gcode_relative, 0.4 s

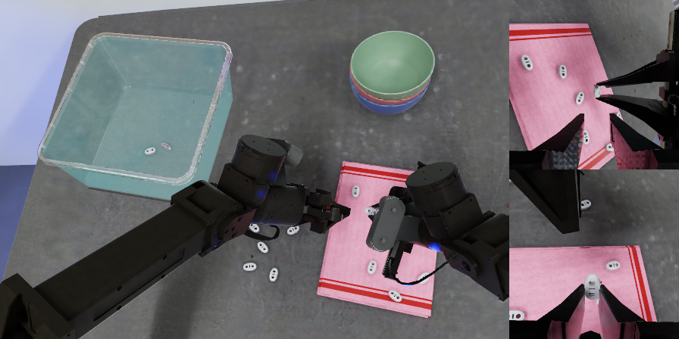R 320 -66 98, 47 51 -72, 88 -32 35, 11. L 308 -6 134, 21 -75 -63, -45 -64 62, 19. Camera 2 -7 844, 47 17 -87, 7 -99 -15

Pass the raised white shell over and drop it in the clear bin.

T1 G91 G1 X-2.5 Y9.6 Z5.9 A0.5 B-5.6 C7.7 S0.0
T2 G91 G1 X-1.0 Y1.6 Z0.0 A0.0 B0.0 C-0.1 S19.3
